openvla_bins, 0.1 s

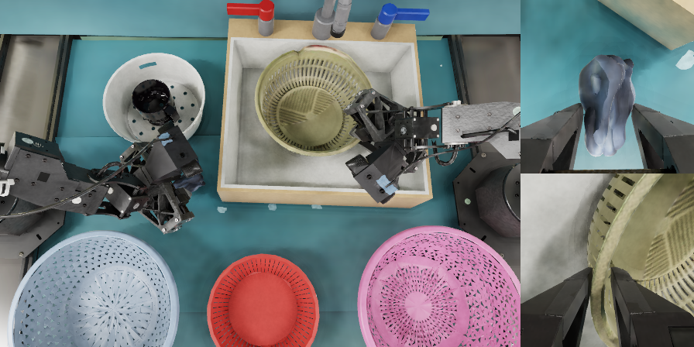R 178 -70 640, -34 -4 94, -70 -66 -28, 12. L -141 21 643, 37 -2 93, 54 82 -19, 33. Camera 677, 0 -28 -96

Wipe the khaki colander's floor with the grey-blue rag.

128 128 128 128 128 128 0 128 127 127 128 128 128 0
